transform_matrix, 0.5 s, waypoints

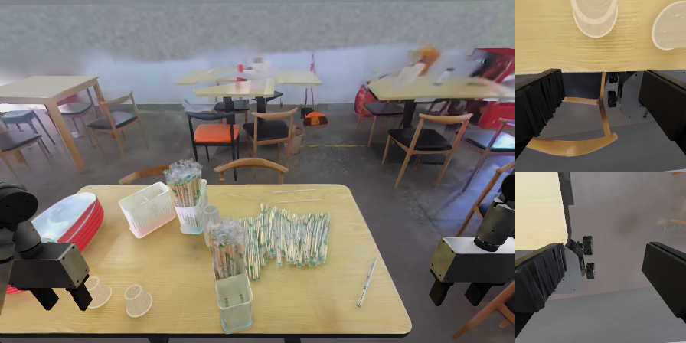R 421 -451 105, -9 -1 -100, -2 -100 1, 72. L 423 432 105, -8 -3 -100, -5 -100 3, 72. Base. Camera 121 -2 660, 83 0 -56, -1 -100 -1
right matrix: 0.996 -0.019 -0.090 0.421 -0.019 -1.000 -0.005 -0.451 -0.090 0.007 -0.996 0.105; gripper: 0.072
left matrix: 0.996 -0.046 -0.077 0.423 -0.048 -0.998 -0.027 0.432 -0.075 0.031 -0.997 0.105; gripper: 0.072
base: 0.000 0.000 0.000

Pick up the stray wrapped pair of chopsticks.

right matrix: 0.989 -0.126 -0.074 0.446 -0.127 -0.992 -0.003 -0.436 -0.073 0.012 -0.997 0.102; gripper: 0.051
left matrix: 0.996 -0.046 -0.077 0.441 -0.048 -0.998 -0.027 0.420 -0.075 0.031 -0.997 0.124; gripper: 0.041
